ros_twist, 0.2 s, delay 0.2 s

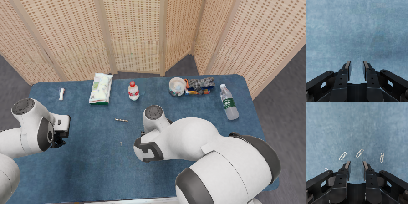R 370 -70 75, 1 -2 -100, -9 -100 2, 24. L 343 357 186, 0 0 -100, -100 -6 0, 24. Camera 32 -46 1084, 49 -2 -87, -2 -100 1

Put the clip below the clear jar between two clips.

right_twist: {linear: {x: 0.001, y: -0.087, z: -0.062}, angular: {x: 0.00, y: 0.00, z: 0.00}}
right_gripper: {position: 0.024}
left_twist: {linear: {x: 0.000, y: 0.000, z: 0.000}, angular: {x: 0.00, y: 0.00, z: 0.00}}
left_gripper: {position: 0.024}
